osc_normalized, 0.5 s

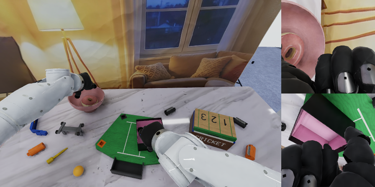R 409 -43 114, 3 0 -100, -100 -7 -3, 43, tips -63 -105 192, -52 -159 205, -50 -116 104, -25 -109 113, -14 -106 107. L 699 325 161, 32 56 -76, 87 -49 0, 85, tips -53 87 213, -40 192 218, -23 116 122, -2 110 119, 11 106 111. Camera 164 -9 619, 72 1 -69, 0 -100 -2

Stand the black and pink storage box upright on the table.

[0.007, 0.009, -0.120, -0.015, 0.015, 0.002, 0.25, 0.016, -0.015, -0.001, 0.017, 0.025, -0.009, 0.000, 0.000, 0.000, 0.000, 0.000, 0.000, 0.000, 0.000, 0.000, 0.000, 0.000, 0.000, 0.000, 0.000, 0.000, -0.84, 0.000, 0.000, 0.000, 0.000, 0.000, 0.000, 0.000, 0.000, 0.000, 0.000, 0.000, 0.000, 0.000, 0.000, 0.000]
